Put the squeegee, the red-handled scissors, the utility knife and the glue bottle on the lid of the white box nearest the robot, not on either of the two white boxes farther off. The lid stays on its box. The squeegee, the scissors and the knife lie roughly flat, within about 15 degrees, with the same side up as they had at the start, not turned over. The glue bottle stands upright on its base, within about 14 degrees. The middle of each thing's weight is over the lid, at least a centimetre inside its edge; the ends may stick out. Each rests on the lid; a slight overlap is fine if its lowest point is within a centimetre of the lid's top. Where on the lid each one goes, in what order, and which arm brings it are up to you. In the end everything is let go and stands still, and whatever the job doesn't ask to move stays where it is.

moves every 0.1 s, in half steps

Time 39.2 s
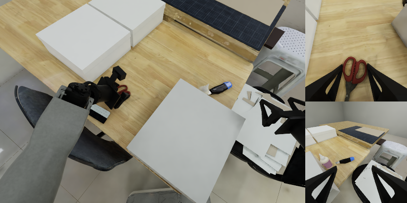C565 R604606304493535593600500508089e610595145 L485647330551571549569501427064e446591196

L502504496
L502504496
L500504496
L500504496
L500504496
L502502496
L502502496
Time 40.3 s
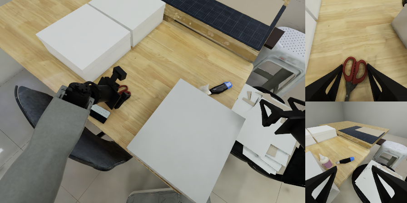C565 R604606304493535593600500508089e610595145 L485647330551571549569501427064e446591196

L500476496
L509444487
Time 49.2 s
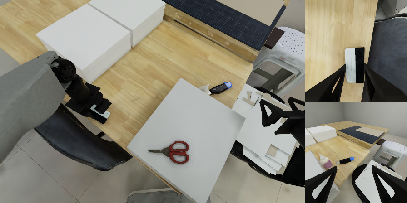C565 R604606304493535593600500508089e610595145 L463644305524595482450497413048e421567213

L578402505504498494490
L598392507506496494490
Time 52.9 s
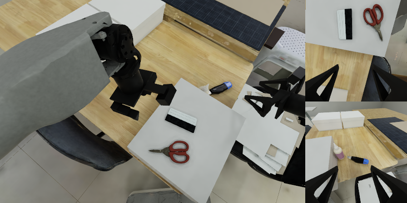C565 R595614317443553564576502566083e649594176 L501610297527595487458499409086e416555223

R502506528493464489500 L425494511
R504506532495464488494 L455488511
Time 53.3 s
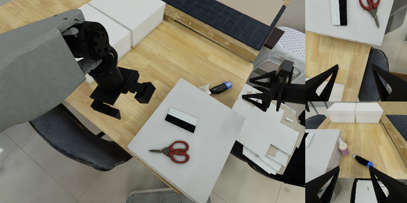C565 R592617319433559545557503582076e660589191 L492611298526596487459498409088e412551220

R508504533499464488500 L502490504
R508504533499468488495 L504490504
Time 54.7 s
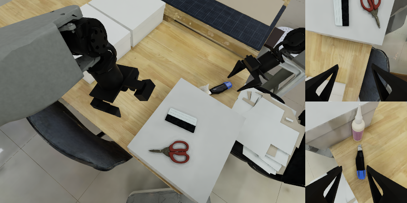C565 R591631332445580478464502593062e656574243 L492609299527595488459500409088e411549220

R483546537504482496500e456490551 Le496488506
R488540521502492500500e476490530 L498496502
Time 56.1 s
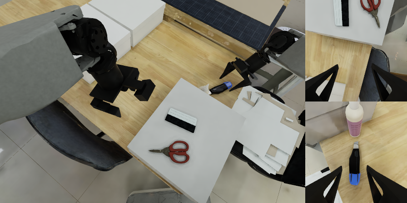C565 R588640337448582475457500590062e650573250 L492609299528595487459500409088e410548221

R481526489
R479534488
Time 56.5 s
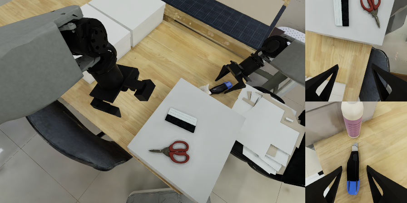C565 R585645336448582475457500590062e647575250 L492609299528595487459500409088e410548221

R498516494498500500460
R500508498498502498460e506494502
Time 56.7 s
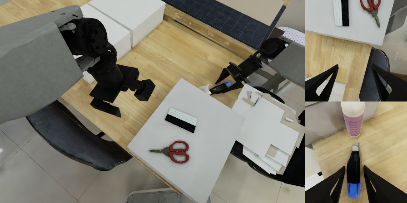C565 R585646336448581475457500590047e647575250 L492609299528595487459500409088e410548221

R498506496500500498460e508494503
R500504498500500498465
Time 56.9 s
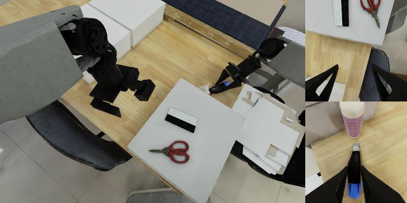C565 R584646336448582475457500590035e647574250 L492609299528595487459500409088e410548221

R502504496500500500466
R502504496500500500466
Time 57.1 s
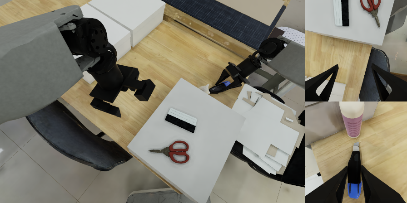C565 R584646336448581475457500590035e647574250 L492609299528595487459500409088e410548221

R500504496
R502504498
hold
R502490498
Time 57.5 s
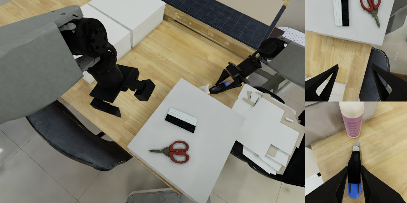C565 R584646336448582475457500590035e647574250 L492609299528595487459500409088e410548221

R506478498
R520446499
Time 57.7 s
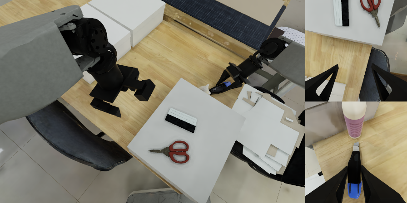C565 R585644334448582475457501590035e649574249 L492609299528595487459500409088e410548221

R532420500
R529390484500494502490
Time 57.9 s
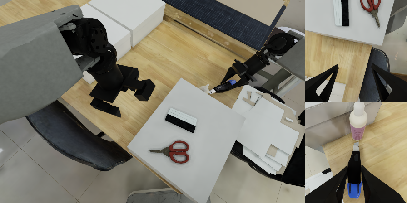C565 R588636333449582474456501590035e654572248 L492609299528595487459500409088e410548221

R522374469502490500490
R488384439502482500490e569456487
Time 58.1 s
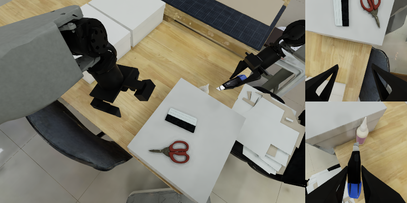C565 R589624329449582472452501588035e660568246 L492609299528595487459500409088e410548221

R464400419502476500490e559458488
R447426402500474500490
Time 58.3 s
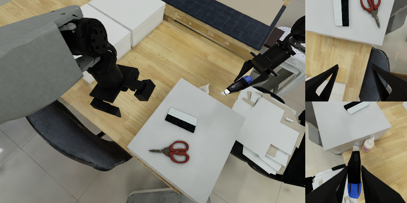C565 R585616320453582468445501584035e666565245 L492609299528595487459500409088e410548221

R433436403502476502490
R421464392500474502490
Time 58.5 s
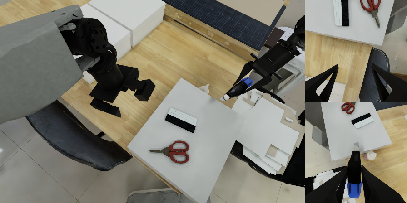C565 R578609311455582465439500579035e668564244 L492609299528595487459500409088e410548221

R420486384498474502490e510492499
R426510387498478500490e508494499
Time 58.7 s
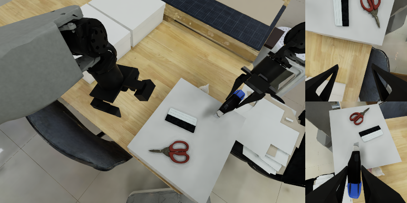C565 R571610301458582461433501574035e668564243 L492609299528595487459500409088e410548221

R433514399500484500490
R454516437504494502490
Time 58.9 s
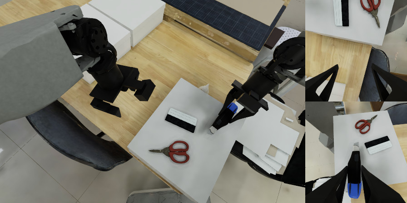C565 R564613289461582458428501570035e668565242 L492609299528595487459500409088e410548221

R462530443
R475536456
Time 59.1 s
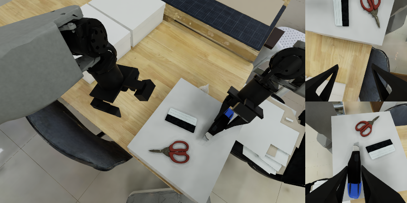C565 R561617285461582459428500570035e668566240 L492609299528595487459500409088e410548221

R480532467e496504500
R487520487e497496508
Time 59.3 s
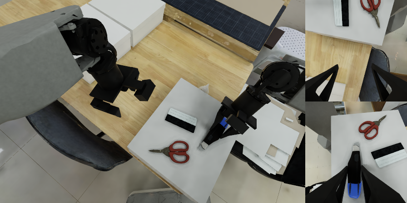C565 R559620280461582458428501569035e668567239 L492609299528595487459500409088e410548221

R496506506
R498502504
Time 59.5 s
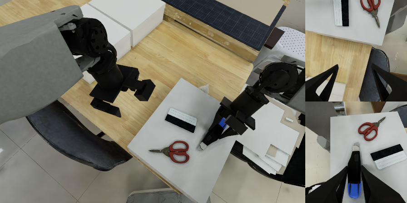C565 R559620280460581458428501569035e668567240 L492609299528595487459500409088e410548221

R500500506
R500502506
R500500506
R500500506
R502502506
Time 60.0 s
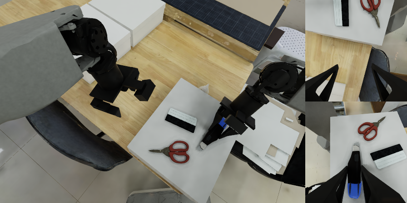C565 R559620280460581458428500569035e668567240 L492609299528595487459500409088e410548221

R502502504
hold
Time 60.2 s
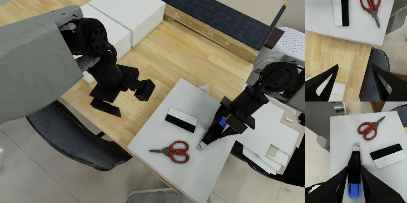C565 R559620281460581458428500569035e668567240 L492609299528595487459500409088e410548221

hold
R500498502500498500515
R500494500500498500515
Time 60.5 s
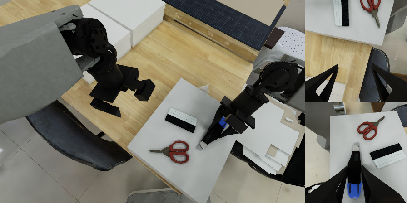C565 R559621281460582458428500569040e668567240 L492609299528595487459500409088e410548221

R502488502500500498514
R502480500
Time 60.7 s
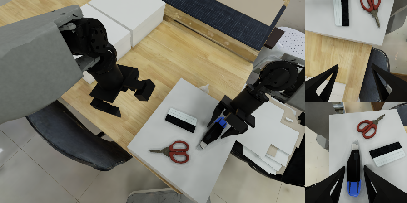C565 R559621282460582459428500570048e668567240 L492609299528595487459500409088e410548221

R505462510
R507444519
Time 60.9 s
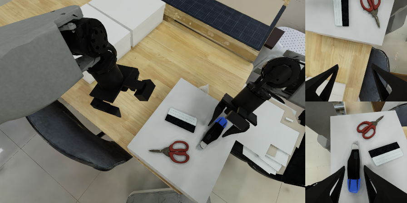C565 R560618283461582458428501569048e668566242 L492609299528595487459500409088e410548221

R512432555500496504500e501464542
R518432585498492504500e492458558
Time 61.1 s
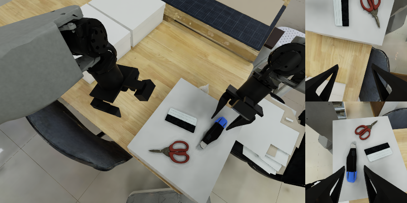C565 R561611288461581456427501568048e667563245 L492609299528595487459500409088e410548221

R522446620500490502519
R519460636500490502519
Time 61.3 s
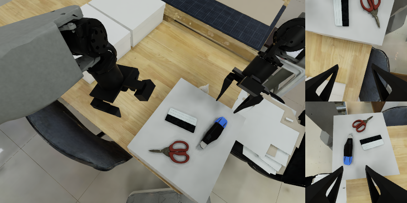C565 R566607302462581455425501566061e665559252 L492609299528595487459500409088e410548221

R503486625498488506519
R496506616496488506511e432472577
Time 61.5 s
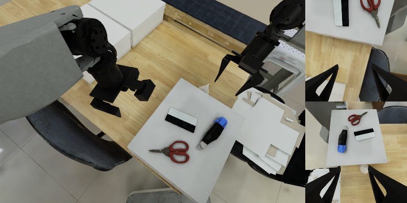C565 R567607314462580454422500563073e659558259 L492609299528595487459500409088e410548221

R491532598496490504506e433472569
R493548594496490502500e425478565
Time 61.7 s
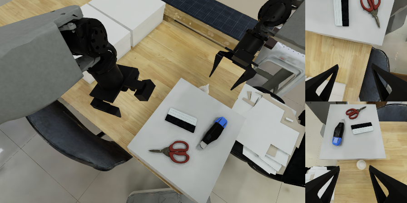C565 R567613323464579450420501560076e652556264 L492609299528595487459500409088e410548221

R485546573
R475544538
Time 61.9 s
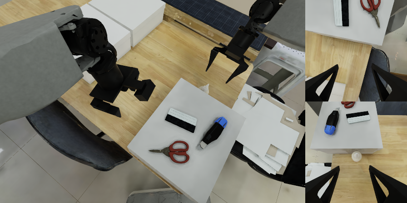C565 R567617330464579451420501560076e646555269 L492609299528595487459500409088e410548221

R476536506
R483532491e491490511
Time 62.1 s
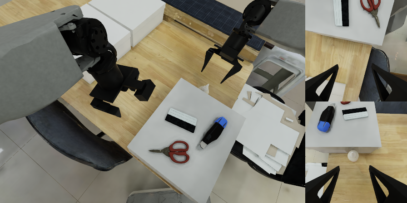C565 R564622331464579450420501560076e643556270 L492609299528595487459500409088e410548221

R489514487e503484508
R498492500
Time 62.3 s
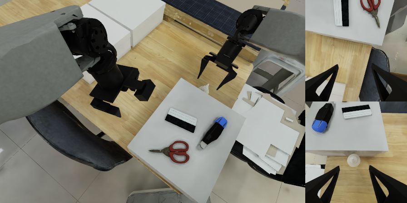C565 R563625328464578449419502559076e643555270 L492609299528595487459500409088e410548221

R499480510
R500488502
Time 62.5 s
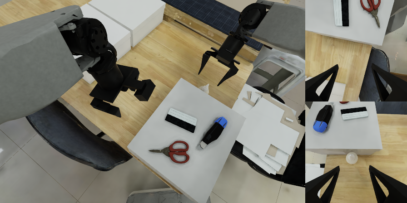C565 R563622331463579450420500559076e643554271 L492609299528595487459500409088e410548221

R500496496
R498498494
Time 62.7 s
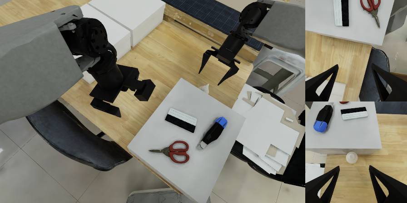C565 R563622331463579450420500559076e643554271 L492609299528595487459500409088e410548221

R498500494
hold
hold
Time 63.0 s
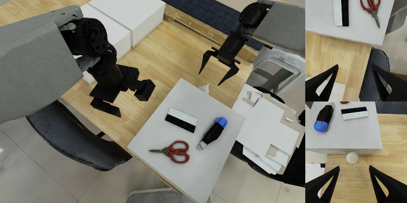C565 R563622330464579450419500559076e643554271 L492609299528595487459500409088e410548221

hold
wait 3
R499508492
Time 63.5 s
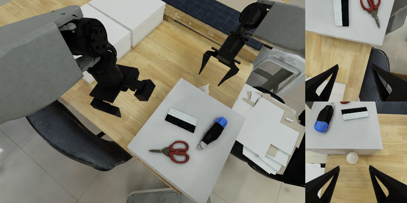C565 R563622330464579450419500559076e643554271 L492609299528595487459500409088e410548221

R495518486
R490538469
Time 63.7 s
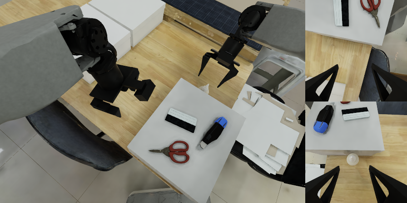C565 R563623329463578450419500559076e643555270 L492609299528595487459500409088e410548221

R483552459e509508491
R483552459e506506494
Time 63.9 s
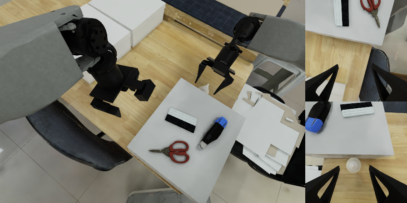C565 R561631323464578449419501558076e644556269 L492609299528595487459500409088e410548221

R488536473
R489518491
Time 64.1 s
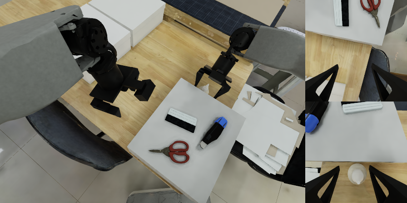C565 R560634320464578449419501558076e644557268 L492609299528595487459500409088e410548221

R488510497
R492506499502500500460
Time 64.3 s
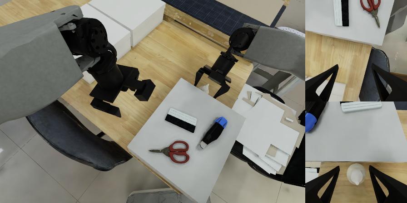C565 R560634320464578449419501559076e644557268 L492609299528595487459500409088e410548221

R494504500502500500460
R496502502502502500460
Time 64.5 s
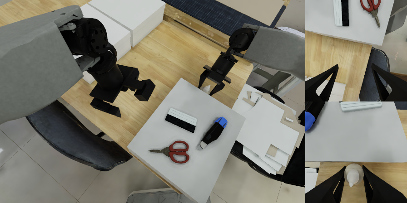C565 R560635320464578450419500559041e644558268 L492609299528595487459500409088e410548221

R496500502500500500460e502492506
R496500500500500502461e500492506
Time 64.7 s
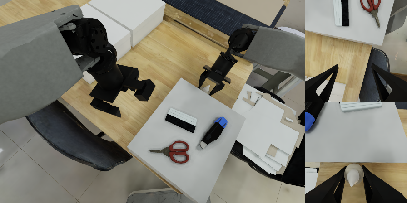C565 R560635320464579450419501559039e644557268 L492609299528595487459500409088e410548221

R498500502500500500461
R498500502500502500461
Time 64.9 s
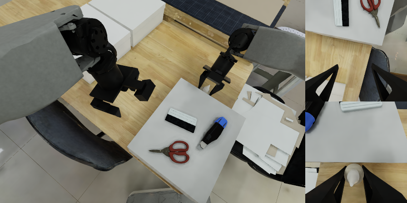C565 R559635320464579450419501559039e644557269 L492609299528595487459500409088e410548221

hold
R500488502
R502476506
R509446517
